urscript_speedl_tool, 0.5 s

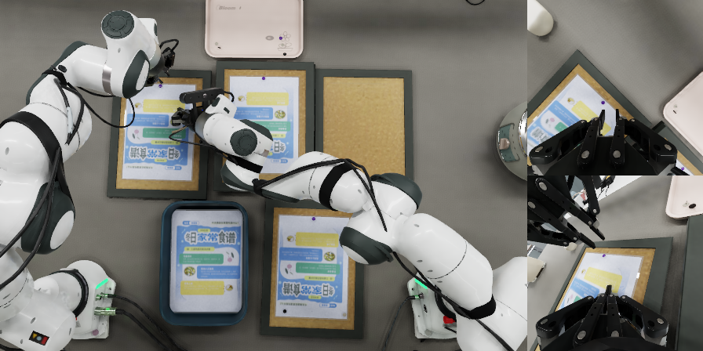R -249 1239 309, -59 70 39, 81 50 31, 0. L -293 1190 403, 3 100 2, 71 -3 71, 26. Camera 1267, 0 100 9, 100 0 0

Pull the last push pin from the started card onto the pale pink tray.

speedl(in_tool([0.000, 0.000, 0.000, 0.00, 0.00, 0.00]), a=5) # right
rq_move(255) # right
speedl(in_tool([0.002, -0.033, 0.055, 0.03, -0.02, 0.00]), a=5) # left
rq_move(180) # left
